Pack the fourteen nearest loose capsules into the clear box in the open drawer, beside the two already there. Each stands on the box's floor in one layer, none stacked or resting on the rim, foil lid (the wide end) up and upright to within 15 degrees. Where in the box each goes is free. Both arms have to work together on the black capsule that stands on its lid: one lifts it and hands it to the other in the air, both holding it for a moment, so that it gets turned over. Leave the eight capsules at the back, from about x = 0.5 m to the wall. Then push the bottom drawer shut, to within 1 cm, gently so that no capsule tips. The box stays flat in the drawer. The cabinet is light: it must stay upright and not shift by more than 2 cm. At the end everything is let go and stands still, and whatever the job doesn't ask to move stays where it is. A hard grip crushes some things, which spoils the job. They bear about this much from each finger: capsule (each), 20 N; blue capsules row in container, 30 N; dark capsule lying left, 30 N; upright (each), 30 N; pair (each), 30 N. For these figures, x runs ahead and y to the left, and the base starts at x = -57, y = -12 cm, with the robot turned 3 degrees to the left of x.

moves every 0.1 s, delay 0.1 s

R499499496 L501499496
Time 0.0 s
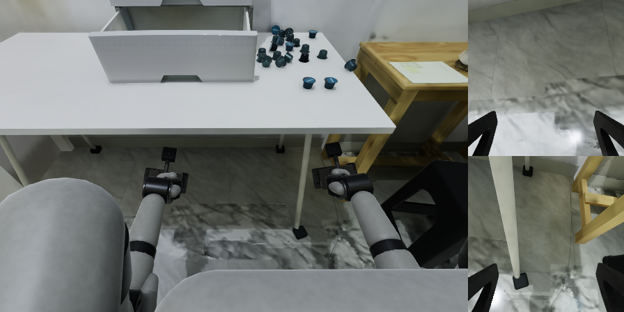C546 R582659383512567574598478503089e573605265 L440663379485569570598522500089e453605264

R499498492 L503496493
R497497482 L505493483
R496499472 L506490477
R494499464 L507490470
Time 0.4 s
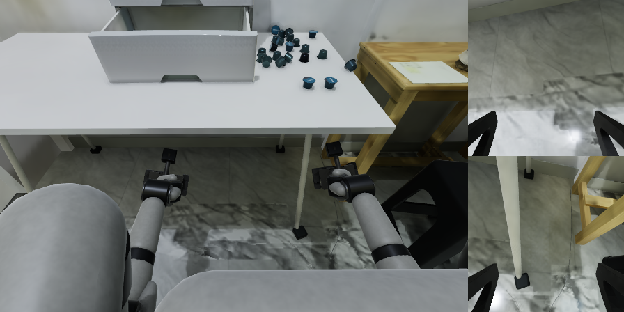C546 R580655378512565575598479503089e573607259 L441660374485569571598521500089e453607258

R493499461e494511462 L508491465e506510464
R494499467e491509468 L506493470e509509469
R493497467 L507490472
R493491467 L510484471
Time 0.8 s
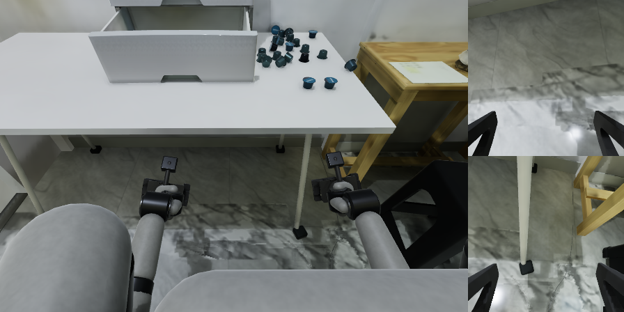C546 R576653365511566574598479504089e572609247 L445657361485570570598521500089e454610246

R493489467499499500500 L510481471501501501500
R492484464498498499500 L511478467499502501500
R489475462498498499500e500499467 L515470465499503500500
R486465468498497499500e502498475 L517458472500505501500
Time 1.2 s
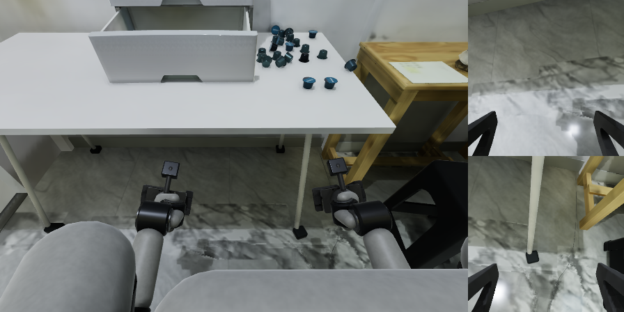C546 R571644352509566574598479506089e575608236 L451646349488570570598521497089e452608236

R484462473498495499500 L517456476499506501500
R482460483498493500500 L518455487499507500500e440454506
R493469489498495497500 L506465492500504503500
R495464500499494497500 L506461503501506502500
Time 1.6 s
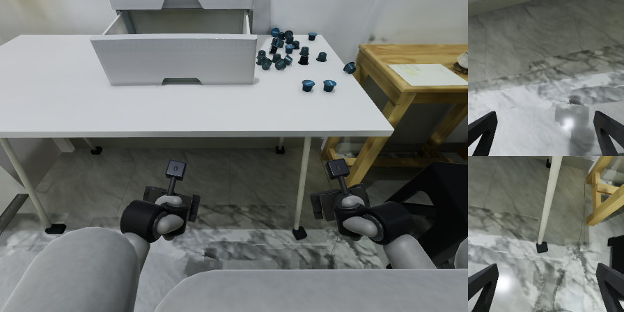C546 R568634346504569573597479514089e589602234 L459635343492571570597521490089e444602233

R493474495499497499500e506466498 L508473496500504500500
R496481494 L505479494501502501500
R493475496499496500500 L509473498500504500500
R492477492499497500500 L509475495500504500500
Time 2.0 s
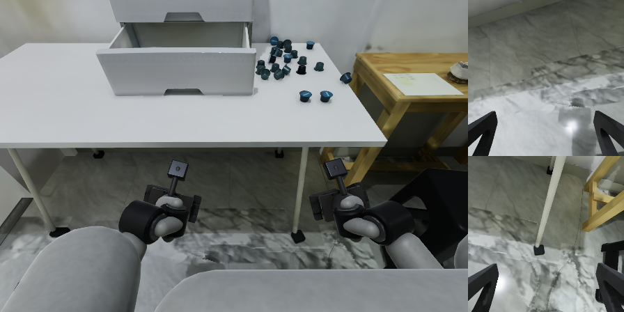C546 R565641342501570571596480518089e592605233 L462642340497573569597519484089e439605232

R498482495 L504478497
R493475498499496499500 L508473499500504501500
R492478493498497499500 L509476495500503501500
R498482496 L503479497
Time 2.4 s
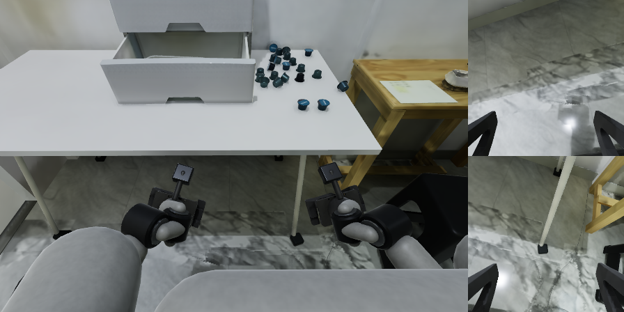C546 R560633341499570571595478522089e591595233 L461634339499573569596520480089e434595232

R494475498499496500500 L508473500500505500500
R493479496499496500500 L509475497500504500500
R492468500499494499500 L509464502500507500500
R494473497499496499500e503469501 L508470497500504500500
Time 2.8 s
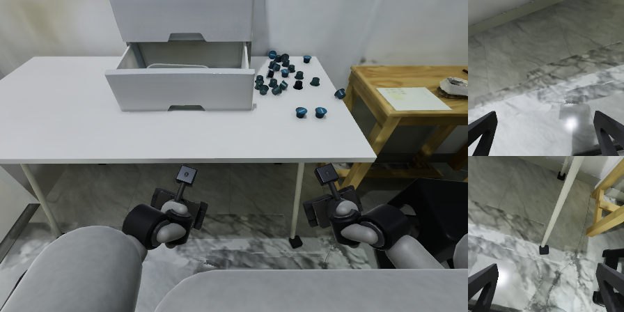C546 R554638344496571570594479527089e591597238 L461639341503574567595519475089e428596236

R492466500498494499500 L509463502501507500500
R492475497498496500500 L509471499501504500500
R493467501499494499500 L509465502500506500500
R495476498499496500500 L508472500500504500500
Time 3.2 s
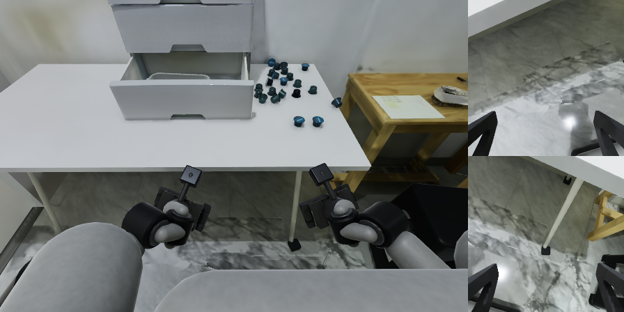C546 R560636345492572569592479533089e603594241 L473637342507574567593519469089e434592239

R494467501499494499500 L508463504501507501500
R497475500499496498500e505472505 L506471501501504501500
R495466501499494498500 L507463503500507500500
R495476498498496500500 L506473501500504500500
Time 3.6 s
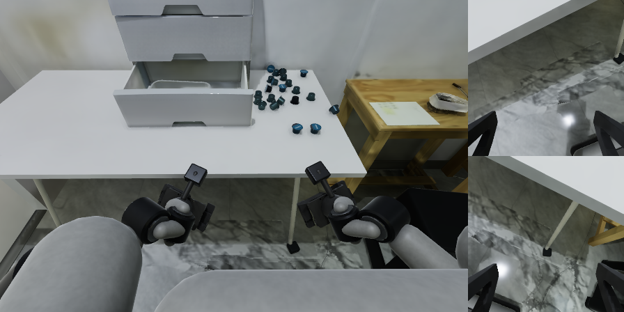C546 R552638337486574566589480541089e603592239 L472639335514575564590517461089e423590238

R498466503499493499500 L504463504501508501500
R497458505498490498500 L507456504500511500500
R499448509497485498500 L501446510499515501500
R500446510496484498500 L499443513499517500500
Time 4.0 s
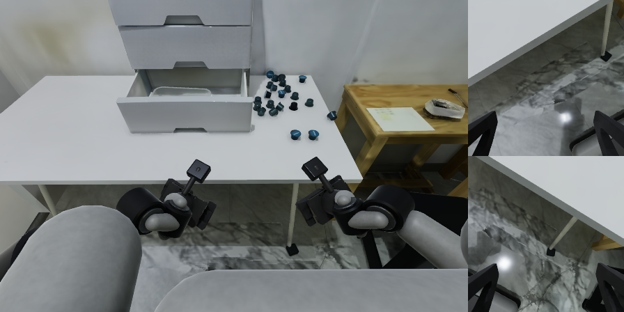C546 R550631344477577560582483554089e611580254 L475632343524576560584514448089e416576251

R508448513497483496500 L494447513499519501500
R508452513497481498500 L492450513499519502500
R511455512496481498500 L491453510498519501500
R513456511496482498500 L491454508498519500500
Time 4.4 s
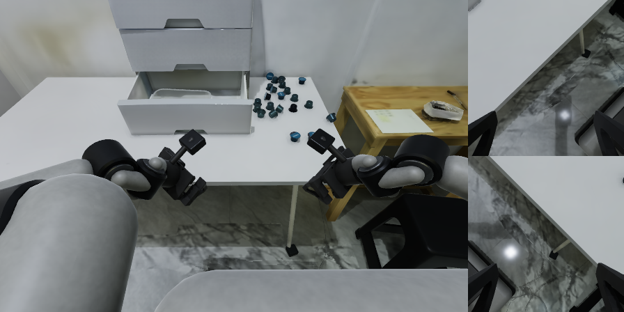C546 R552609346464581547564485575089e621549262 L474609345541577549567511427089e408541258

R517461508496482498500 L484461499498519501495
R523468505496482497500 L478466494498519501495
R528478500496483497495e498445493 L471474486497517502495
R529483498497485497495e496452491 L470479481497515502495e517445485
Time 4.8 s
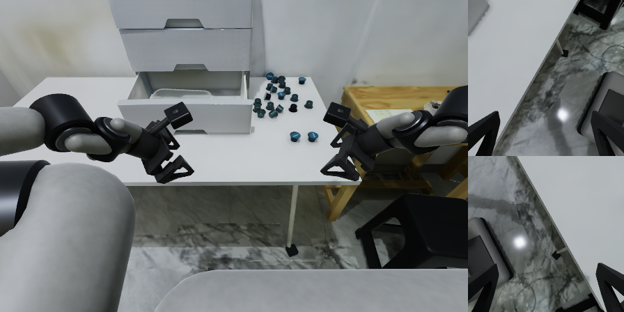C546 R558596348453583531541490590087e622530261 L468594343554577533544507411083e410515257

R525489497497490497495 L476486483498511503495e512467487
R524490497498490498495 L479484485500511501495
R525493493497488499495 L479484479499513500495
R531495493496489497495 L471489476498512502495
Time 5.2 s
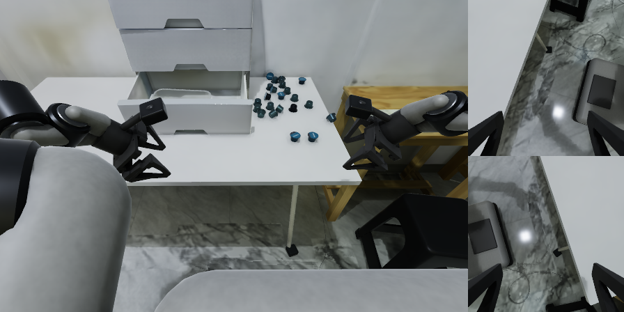C546 R565593346450584521527492596080e621518259 L461590336559578522530504405076e415501253

R528496493496489498495 L474488478499512501495
R524497493497490499495 L477490480499510501495
R521498494498492498495 L481492483499508501495
R515498495498494499495 L487493488499506501495
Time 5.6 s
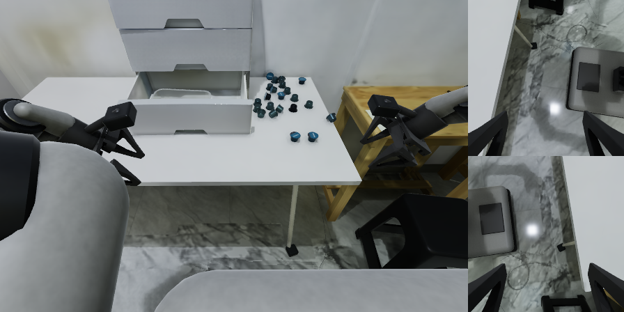C546 R576591343450586508510496599072e620513257 L451585326561578510513502401067e419494250

R512499496498496499495 L489495490499505501495
R512499497498496499495 L490495490499505501495e499499494
R510498497499496499495 L491496491499504501495e499500494
R509498498499497499495 L495495495501504500495
